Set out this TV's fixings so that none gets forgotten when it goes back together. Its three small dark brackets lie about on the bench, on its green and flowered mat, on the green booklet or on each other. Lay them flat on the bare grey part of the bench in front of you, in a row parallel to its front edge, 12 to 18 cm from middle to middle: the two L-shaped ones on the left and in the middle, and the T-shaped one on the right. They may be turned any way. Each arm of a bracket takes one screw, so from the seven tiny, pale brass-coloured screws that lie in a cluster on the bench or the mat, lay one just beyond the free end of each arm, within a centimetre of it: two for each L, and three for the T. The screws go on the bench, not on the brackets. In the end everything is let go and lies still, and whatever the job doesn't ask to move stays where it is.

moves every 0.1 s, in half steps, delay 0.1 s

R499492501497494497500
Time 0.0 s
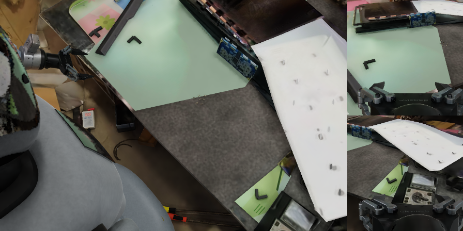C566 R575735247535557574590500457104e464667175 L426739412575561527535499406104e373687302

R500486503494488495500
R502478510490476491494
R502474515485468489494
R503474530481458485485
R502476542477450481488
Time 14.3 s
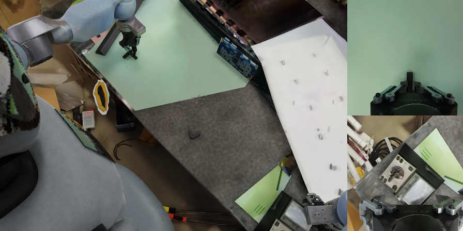C566 R601742275500600502496498600103e556632204 L456774448500600500428500431012e403668382

L497472500
L512462481501502499490
L528458458501504499490
L551468424501508499490
L564474407501508499490
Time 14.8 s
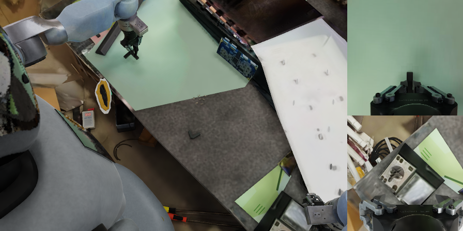C566 R601742275500600502496498600103e556632204 L460767442499600500427500432012e399668381

L571484394500510500490e487508491
L575490389499510499490e498506493
L571496391500510500490
L572498389501510499490
L574506384499510499490
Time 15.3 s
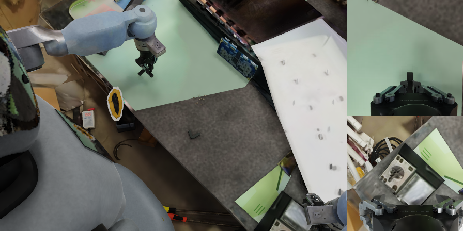C566 R601742275500600502496498600103e556632204 L477763416500600501423500436012e398671378

L572510387500508500490e532514492
L566514395500508500490e535510494
L563514405501510499490
L552520426501506499490
L541524437500506500490
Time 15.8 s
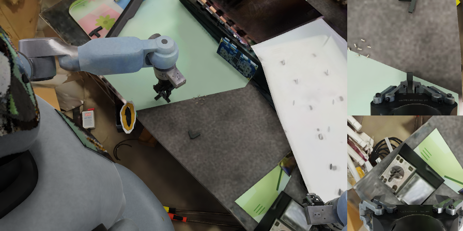C566 R601742275500600502496498600103e556632204 L494767390500600501419500441012e406676374

L523528464
L512528481
L501524496e506496505
L499520499e502492510
L496512507
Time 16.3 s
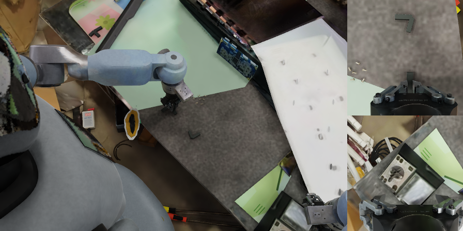C566 R601742275500600502496498600103e556632204 L499773382500600500418500443012e412679371

L496506507
L496502504
L497502503
L497502503
L497502503
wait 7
L500500500500502500515
L500500500500502500515
L500500500500500500512
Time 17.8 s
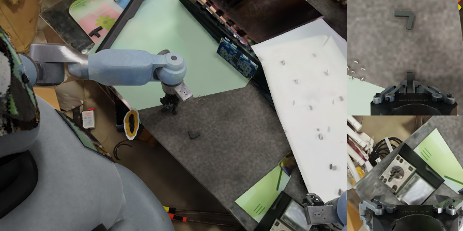C566 R601742275500600502496498600103e556632204 L499774383500600501417500444018e412678372

hold
hold
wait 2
L501484501
L501470501
L495446512
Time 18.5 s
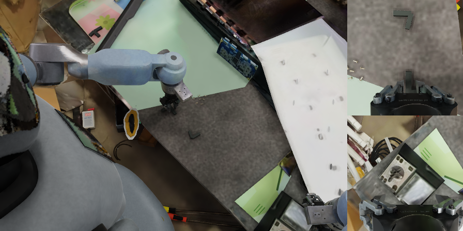C566 R601742275500600502496498600103e556632204 L498773383499600500418500443025e411677372

L490430520503498497500
L468426549507496495500
L450430566505498494500
L430444582506498497500e424446541
L424456588506498497500e425442537
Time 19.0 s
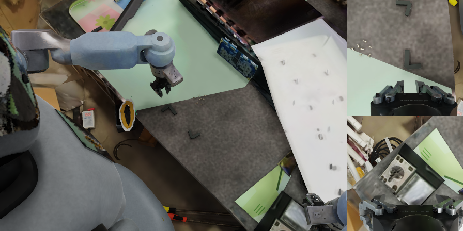C566 R601742275500600502496498600103e556632204 L489758393501600503419503442025e400670379

L422466594507498498500
L419474594506496497500
L417482590504496498500
L415486593506496500500
L416490594504496498500e447450511
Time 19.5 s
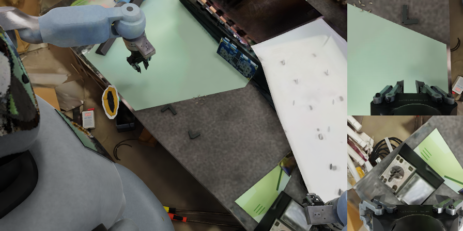C566 R601742275500600502496498600103e556632204 L468751416503600508420507440025e382658384

L412494596504496498500e452450508
L408498600506496500500
L412504593506496500500
L412508596506494500500
L410510594504494498500
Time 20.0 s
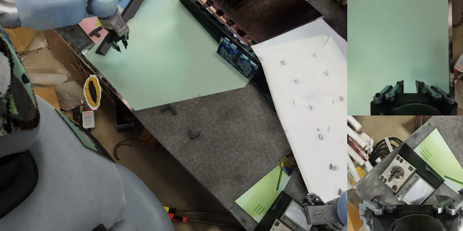C566 R601742275500600502496498600103e556632204 L447750440505599512422511439025e372648386

L409514596504494498500
L408518597506494500500
L412526593506494500500e511516497
L413530594506494500500e523526499
L428542578503494497500
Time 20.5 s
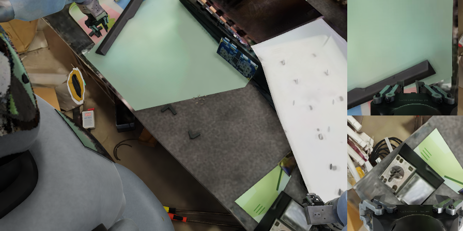C566 R601742275500600502496498600103e556632204 L425755464506598517423515438025e371646386

L436544569503494497500
L454546550504494498500
L467548532
L485540513
L495530506
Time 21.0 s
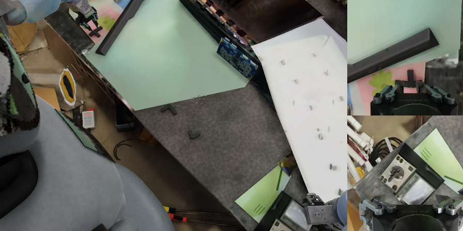C566 R601742275500600502496498600103e556632204 L413766478507598520425518436025e380652387

L499514504
L503506500
L504500501
L506500500
L506500500
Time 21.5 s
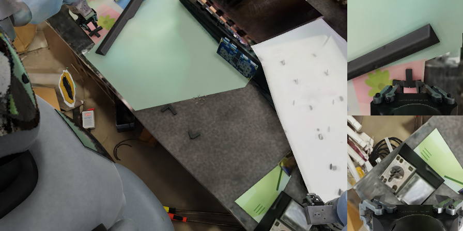C566 R601742275500600502496498600103e556632204 L412769478506598520426518435025e383654387

L504500498
L504500498
L504500498
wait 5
L501508499501498499500
L503514500501496499500
L503520497
L501518501
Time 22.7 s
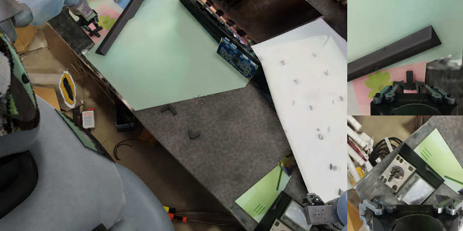C566 R601742275500600502496498600103e556632204 L413771478507598520427519435025e384655387

L499514501
L499512501
L499508501
L499504501
L499502501500498500475
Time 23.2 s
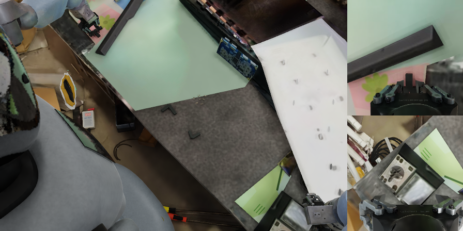C566 R601742275500600502496498600103e556632204 L413774478507598520427519434025e387656387

L499502501500498500475
L501500501500500500485
L500500500500500500487
L500500500500500500487
L500500500500500500487
L500484500
L500470500
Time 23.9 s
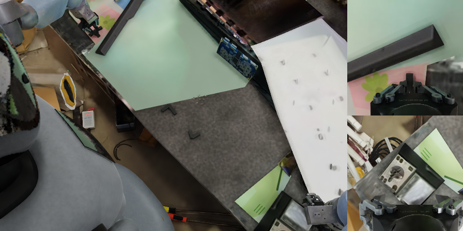C566 R601742275500600502496498600103e556632204 L413774478507598520427518434015e386656387

L497440506
L499422504
L523412481503508500490
L548414451501516499490
L573438421500520500490
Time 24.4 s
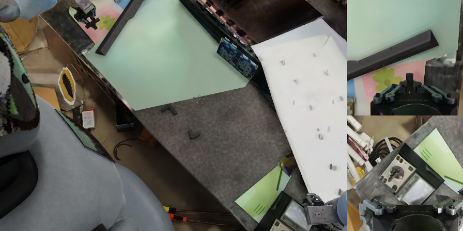C566 R601742275500600502496498600103e556632204 L415757475507598520426518435015e374649386

L584458409500518500490
L593474396499518499490e470494483
L588476399500516500490e480504484
L591482399501516499490
L593486398500516497490
